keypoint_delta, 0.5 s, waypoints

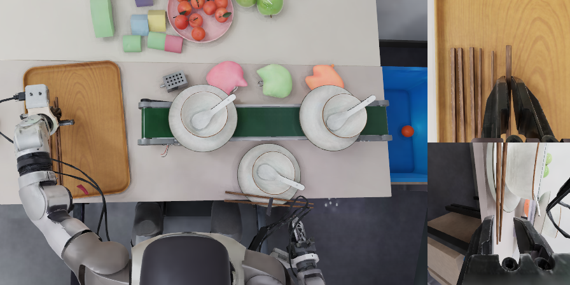R 287 876 -105, -10 50 86, 4 -86 50, 21. L -348 892 186, -5 88 46, 99 -1 13, 5. Camera 934, 8 99 12, 100 -8 0

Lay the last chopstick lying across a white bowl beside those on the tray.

R501505507500504497500497502 L499507500494500500504500501
